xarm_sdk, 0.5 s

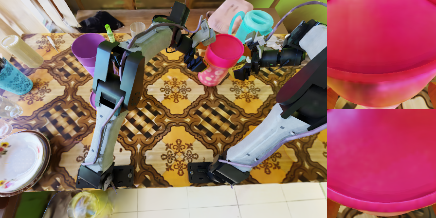R 400 -302 143, 40 74 -55, 88 -47 1, 94. L 429 -197 137, -14 -90 -42, -99 14 2, 94. Camera 30 3 574, 37 -4 -93, -4 -100 2
right.set_servo_cartesian([399.8, -301.8, 142.9, 179.3, -56.8, 62.3])
right.set_gripper_position(850)
left.set_servo_cartesian([429.2, -196.8, 137.1, 177.1, -64.9, -95.5])
left.set_gripper_position(850)

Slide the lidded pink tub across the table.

right.set_servo_cartesian([406.0, -276.3, 151.5, 183.8, -60.7, 60.0])
left.set_servo_cartesian([412.9, -217.6, 150.1, 179.7, -66.6, -100.9])
